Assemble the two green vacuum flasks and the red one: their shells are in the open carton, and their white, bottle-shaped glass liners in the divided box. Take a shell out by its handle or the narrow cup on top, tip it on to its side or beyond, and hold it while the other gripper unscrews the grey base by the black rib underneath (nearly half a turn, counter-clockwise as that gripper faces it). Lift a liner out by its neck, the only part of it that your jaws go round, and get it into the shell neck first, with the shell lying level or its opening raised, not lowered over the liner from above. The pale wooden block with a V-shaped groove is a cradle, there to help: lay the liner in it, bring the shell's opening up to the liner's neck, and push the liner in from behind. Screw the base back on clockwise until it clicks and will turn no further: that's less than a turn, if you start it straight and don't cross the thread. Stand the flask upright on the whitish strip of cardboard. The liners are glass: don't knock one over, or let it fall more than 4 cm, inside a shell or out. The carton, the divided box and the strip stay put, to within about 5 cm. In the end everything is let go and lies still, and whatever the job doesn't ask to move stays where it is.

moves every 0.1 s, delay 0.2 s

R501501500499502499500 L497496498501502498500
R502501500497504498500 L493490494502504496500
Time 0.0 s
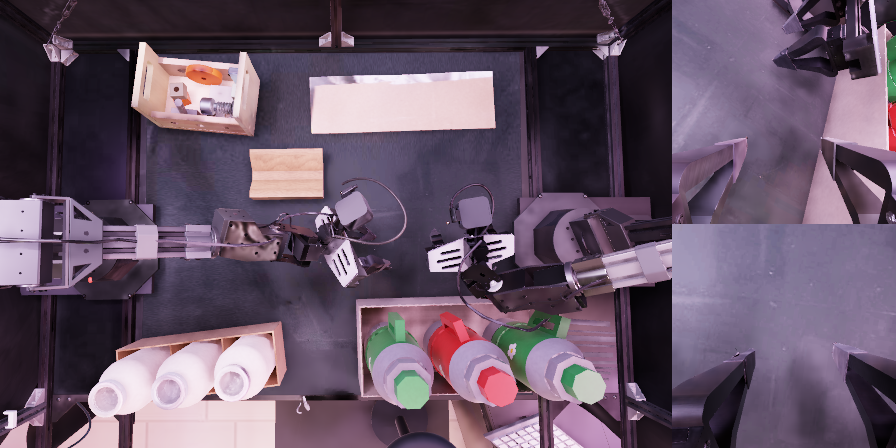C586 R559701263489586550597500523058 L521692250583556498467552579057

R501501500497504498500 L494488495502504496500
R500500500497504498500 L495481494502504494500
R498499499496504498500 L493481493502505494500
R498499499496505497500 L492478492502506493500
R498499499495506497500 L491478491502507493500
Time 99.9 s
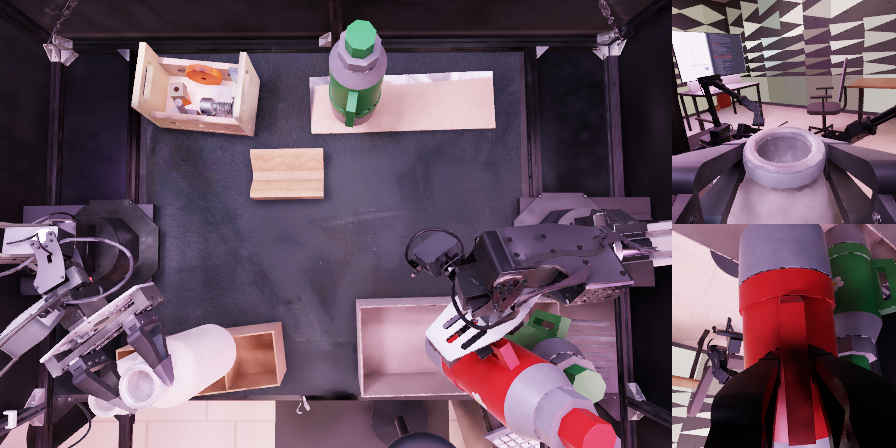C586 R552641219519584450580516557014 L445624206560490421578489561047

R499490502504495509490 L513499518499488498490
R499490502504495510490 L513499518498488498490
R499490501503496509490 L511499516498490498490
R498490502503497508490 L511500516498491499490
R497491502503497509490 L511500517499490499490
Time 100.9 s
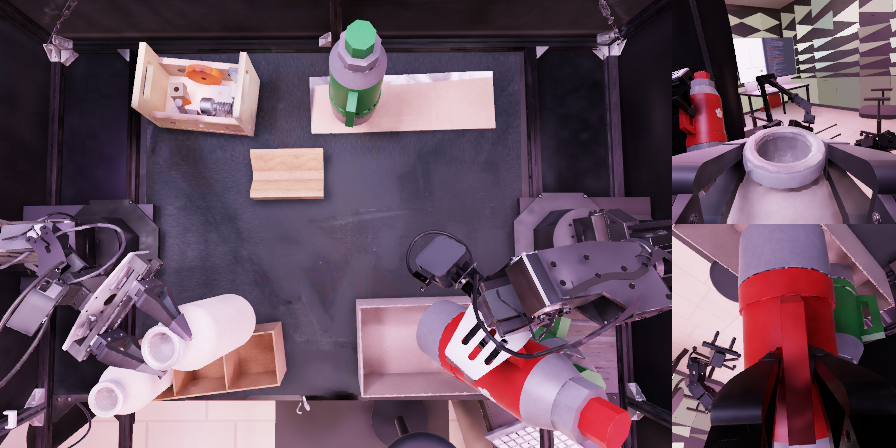C586 R552639222509592462569522569014 L452627219579486440558487580047

R498492502502497508490 L510500515499492500490
R498492502503496509490 L511501517499491500490
R498492503503496509490 L511501518499490500490
R498493503503496509490 L511502519499490501490
R498493502502497507490 L510501515499492501490
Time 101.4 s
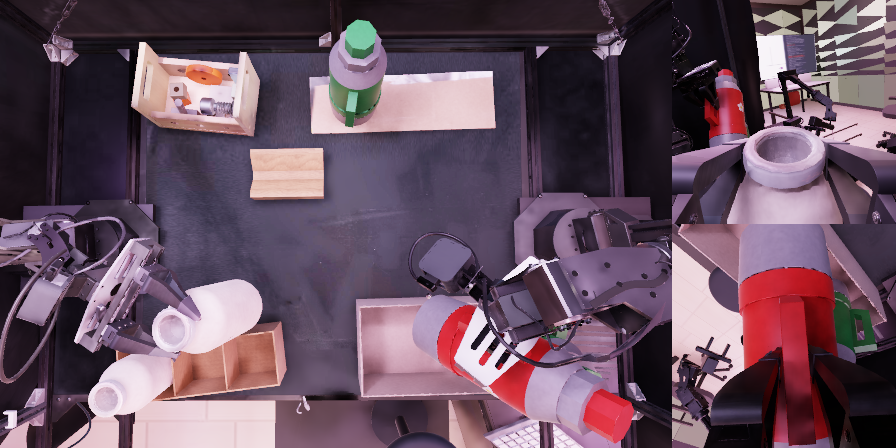C586 R552638223503594467563524574014 L455628225585486450549487586047

R498494502503497507490 L509500515500492501490
R498494503503497507490 L510501516500492501490
R498494503503497508490 L511502517500491501490
R498494504503497508490 L511502518500491501490
R498496504503497508490 L511503518500491502490
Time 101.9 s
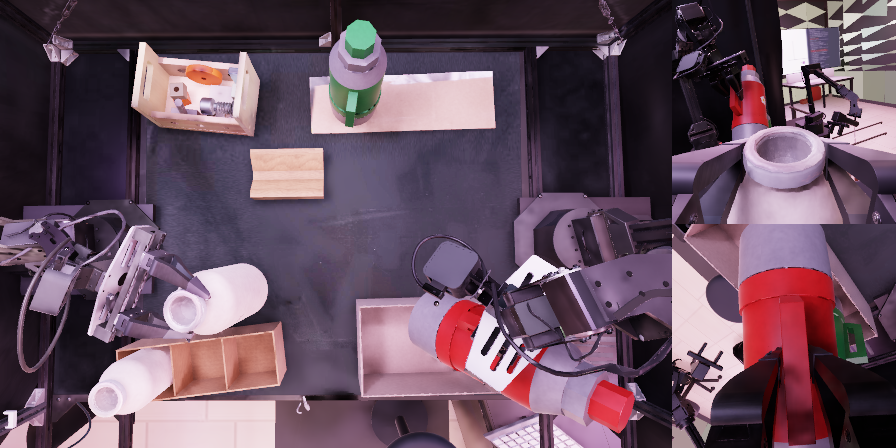C586 R551637225498596471558525578014 L458629230590487459540487591047

R499497504503497507490 L510503517500492502490
R499498503503497507490 L511503517500492502490
R499498504503496507490 L511503518500492503490
R499498504503496507490 L511503519500491503490
R498498505503497507490 L511502518501491503490
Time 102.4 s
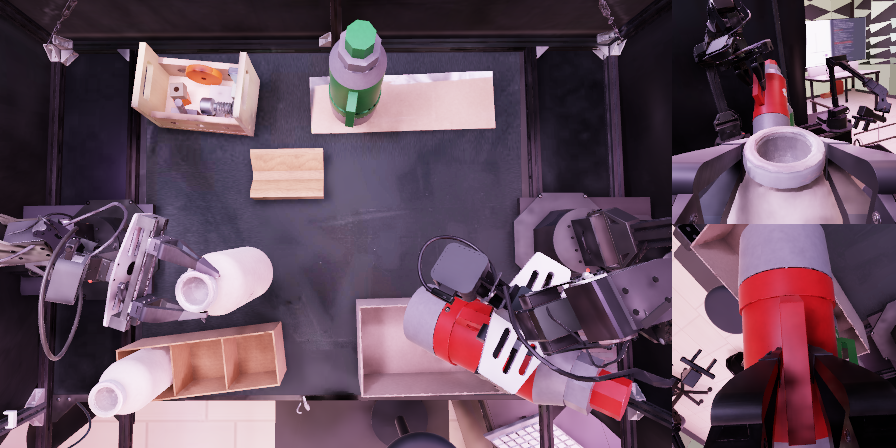C586 R551637226491596475552526582014 L461632237595491469530487595047

R498497504503497507490 L511500518501492502490
R498498504503497507490 L511499516500493502490
R498498503502498505490 L508494512500495500490
R498498503502498505490 L508494513501494501490
R498499504503497506490 L510494515501494501490
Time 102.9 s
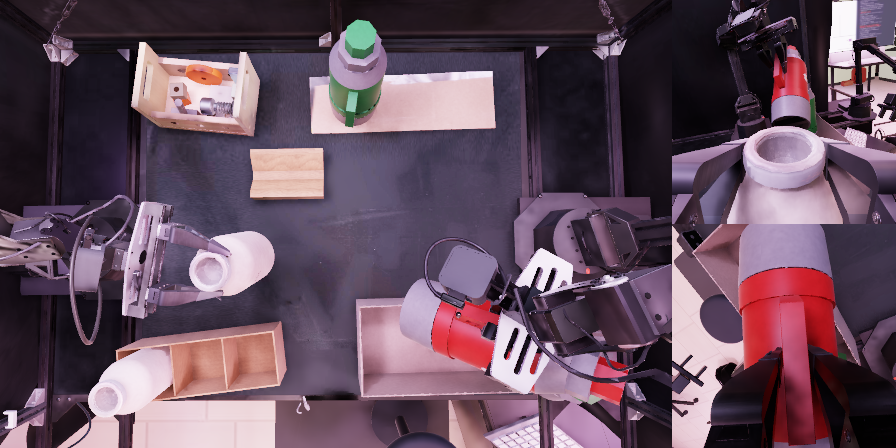C586 R550637228485597479545526585014 L464636243598497480519488597047

R498499505504497507490 L511496517501493502490
R497499505504497507490 L511495517501493502490
R497499505503497506490 L511494518502492502490
R497498505503497507490 L511494518502492502490
R498498504502498505490 L509493513501495500490
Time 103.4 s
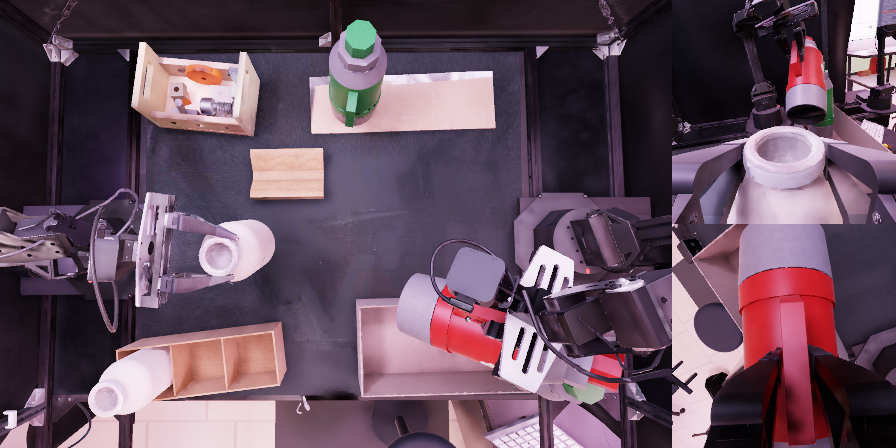C586 R550637230480596483540524588014 L466638249599502489511488599047

R498498504503497505490 L509493511501496501490
R497499505503497506490 L510493514501495501490
R497500505503497507490 L511494517502493502490
R497499506503497507490 L511496518501493503490
R497500506504497507490 L511495517501493503490
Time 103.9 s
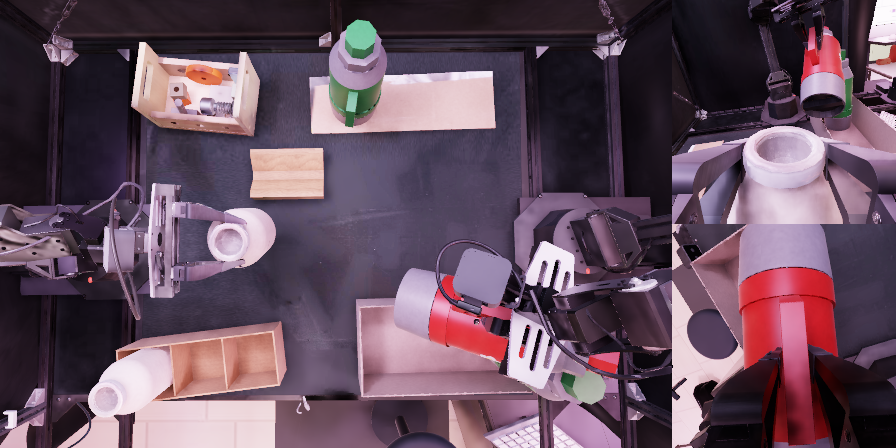C586 R550637232474596485534523591014 L469640254600508497504487599047

R496499506504497507490 L511495518501493502490
R497499504502498505490 L508493513501495501490
R496499504502498505490 L508492513500496501490
R496500505503497506490 L509493514501495502490
R495500507504497507490 L511494517502494503490
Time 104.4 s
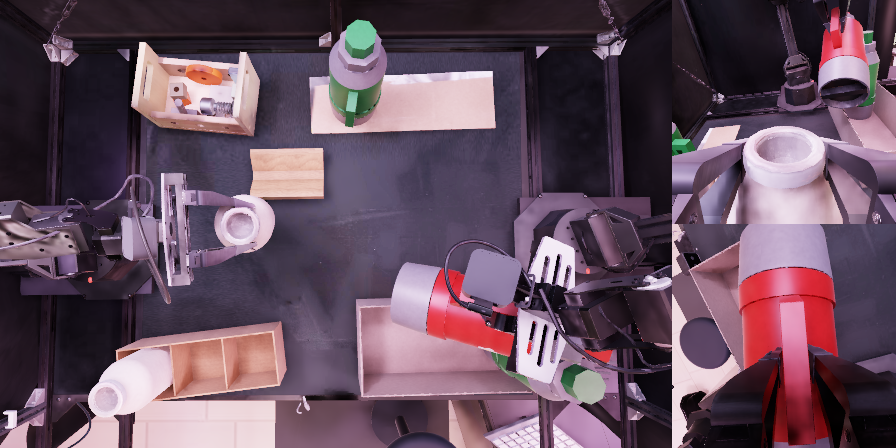C586 R549638234468594488528521594014 L472643260599515505497487599047

R496500506504497507490 L511496518502494503490
R496500506503497507490 L511495518502494503490
R495500506504496507490 L511495519502494503490
R495499505503497505490 L508493513502496501490
R496500505503498505490 L508493513502496501490
